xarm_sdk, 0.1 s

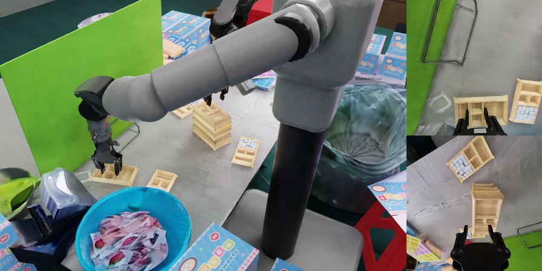R 311 -78 152, 15 -7 -99, 41 91 0, 50. L 480 292 50, 0 0 -100, -94 -33 0, 35. Camera -169 837 849, 39 -67 -64, -87 -50 -1
right.set_servo_cartesian([311.2, -78.5, 152.4, 179.9, 9.5, 156.0])
right.set_gripper_position(600)
left.set_servo_cartesian([479.7, 292.1, 50.1, 179.9, 0.0, -70.7])
left.set_gripper_position(420)

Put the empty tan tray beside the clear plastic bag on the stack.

right.set_servo_cartesian([300.8, -101.9, 157.2, 179.8, 9.0, 156.5])
right.set_gripper_position(658)
left.set_servo_cartesian([473.8, 276.8, 71.0, 179.9, -0.1, -73.6])
left.set_gripper_position(283)
